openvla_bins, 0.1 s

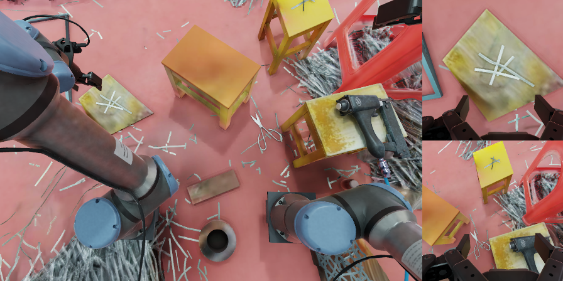R 339 -209 378, 5 -27 96, 100 2 -4, 88. L -482 -205 841, 2 22 98, 100 -1 -2, 88. Camera 940, -2 -23 -97

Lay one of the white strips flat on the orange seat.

128 128 128 128 128 128 255 128 128 128 128 128 128 255
